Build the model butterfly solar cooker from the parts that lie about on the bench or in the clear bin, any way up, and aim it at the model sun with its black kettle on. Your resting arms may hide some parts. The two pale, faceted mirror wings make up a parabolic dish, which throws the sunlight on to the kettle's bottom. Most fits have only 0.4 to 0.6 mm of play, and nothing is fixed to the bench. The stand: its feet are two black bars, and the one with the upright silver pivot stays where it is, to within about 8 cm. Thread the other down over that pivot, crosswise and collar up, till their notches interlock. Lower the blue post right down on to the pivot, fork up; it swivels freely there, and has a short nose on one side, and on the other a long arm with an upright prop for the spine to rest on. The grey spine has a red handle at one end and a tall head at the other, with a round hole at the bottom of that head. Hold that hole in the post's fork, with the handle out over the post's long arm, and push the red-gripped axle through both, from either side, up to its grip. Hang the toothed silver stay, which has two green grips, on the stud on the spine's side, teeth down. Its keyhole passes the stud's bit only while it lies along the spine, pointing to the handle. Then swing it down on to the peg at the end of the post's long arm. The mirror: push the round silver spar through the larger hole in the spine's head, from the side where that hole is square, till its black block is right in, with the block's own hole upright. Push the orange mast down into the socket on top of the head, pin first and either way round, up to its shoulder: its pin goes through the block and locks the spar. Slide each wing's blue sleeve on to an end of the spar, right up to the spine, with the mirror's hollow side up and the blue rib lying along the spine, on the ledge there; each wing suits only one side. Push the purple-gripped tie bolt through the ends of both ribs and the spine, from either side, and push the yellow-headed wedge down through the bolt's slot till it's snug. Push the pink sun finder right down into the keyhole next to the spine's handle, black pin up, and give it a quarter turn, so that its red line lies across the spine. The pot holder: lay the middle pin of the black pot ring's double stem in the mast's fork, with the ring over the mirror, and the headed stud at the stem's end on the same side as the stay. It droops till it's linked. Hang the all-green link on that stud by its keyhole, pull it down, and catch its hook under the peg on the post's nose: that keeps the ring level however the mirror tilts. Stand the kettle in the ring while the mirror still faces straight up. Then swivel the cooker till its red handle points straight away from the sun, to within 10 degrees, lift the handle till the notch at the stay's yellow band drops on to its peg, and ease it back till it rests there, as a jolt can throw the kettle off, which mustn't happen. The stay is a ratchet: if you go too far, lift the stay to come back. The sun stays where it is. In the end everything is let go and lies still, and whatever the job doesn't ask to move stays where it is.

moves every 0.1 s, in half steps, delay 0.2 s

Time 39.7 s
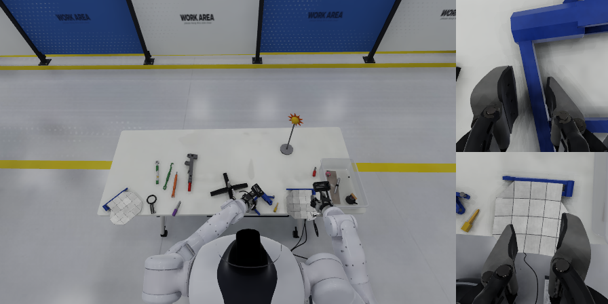C556 R598780369493564577600501509038e611760246 L531830389551566555559520421020e443773300

L500500500500500500488
L501500498500500500488
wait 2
L499494497
L497490497
L496478499
L494474498
